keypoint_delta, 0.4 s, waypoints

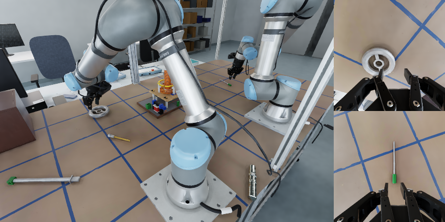R 530 500 1281, -8 97 21, 94 1 34, 34. L -440 491 834, -25 97 8, -30 0 -95, 58. Camera 579, -1 54 84, 100 1 0

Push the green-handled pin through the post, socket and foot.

R503501499506501503498500498 L500500500499501495502500504
